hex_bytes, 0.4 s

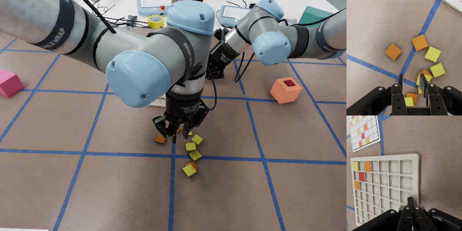R 101 479 608, -54 84 6, 83 54 -8, 0. L 31 447 327, 0 100 0, 92 0 40, 32. Camera 500, 3 75 67, 100 -3 0

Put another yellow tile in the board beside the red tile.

800800800800800800FFF60D7C67FC8047F6729A0E
